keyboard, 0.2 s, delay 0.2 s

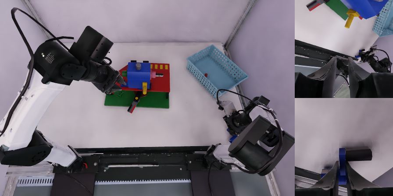R 434 813 241, -8 99 14, 83 -1 56, 9. L -92 489 312, 25 86 45, 65 -49 58, 17. Camera 837, 1 88 47, 100 -1 0

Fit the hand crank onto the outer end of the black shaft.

R> a1 r22 w2 i1 x9 L> d5 f9 i3 e5 j4 z25
